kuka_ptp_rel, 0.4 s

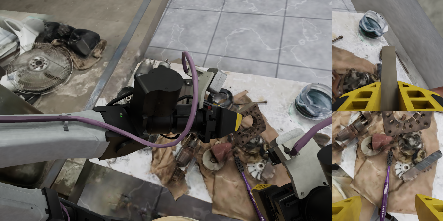R joints 42 61 49 -44 -1 1, 203 -120 162, 40 40 -83, 67 -74 -4, 55. L joints -40 93 46 22 20 -36, 310 -27 158, 43 -82 -38, -50 -57 65, 15. Camera 95 -23 561, 42 30 -86, 33 -93 -16

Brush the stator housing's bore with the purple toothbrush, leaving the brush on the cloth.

R: PTP_REL {A1 5.33, A2 0.38, A3 -1.92, A4 -1.24, A5 3.39, A6 7.44}
R: GRIP(42.7)
L: PTP_REL {A1 -0.23, A2 -3.44, A3 -1.52, A4 -3.89, A5 -1.50, A6 6.38}
L: GRIP(0.0)
